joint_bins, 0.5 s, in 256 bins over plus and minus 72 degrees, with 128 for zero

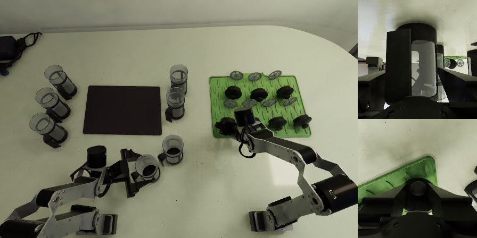R joints 17 94 37 0 -2 38, 332 -185 43, 50 18 -85, 25 91 34, 35. L joints -8 81 6 24 57 47, 175 115 70, 21 -88 -42, 97 23 1, 75. Camera -4 6 867, 42 0 -91, -2 -100 -1

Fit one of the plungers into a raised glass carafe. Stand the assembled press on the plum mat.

128 122 132 118 128 129 0 128 128 128 128 128 128 77
